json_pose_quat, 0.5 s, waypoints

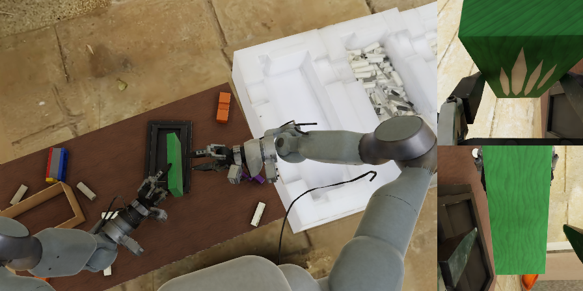R 424 -20 291, 18 97 -16, 18 12 98, 86. L 417 34 286, 54 -84 0, -19 -12 -97, 70. Camera 98 -5 1447, 29 -9 -95, -29 -96 0
{"right": {"position": [0.424, -0.020, 0.291], "rotation": [0.009, 0.130, 0.750, 0.649], "gripper": 0.086}, "left": {"position": [0.417, 0.034, 0.286], "rotation": [0.122, -0.274, 0.652, -0.697], "gripper": 0.070}}

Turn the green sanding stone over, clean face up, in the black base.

{"right": {"position": [0.431, 0.015, 0.285], "rotation": [0.006, 0.127, 0.747, 0.652]}, "left": {"rotation": [0.122, -0.275, 0.651, -0.697], "gripper": 0.028}}
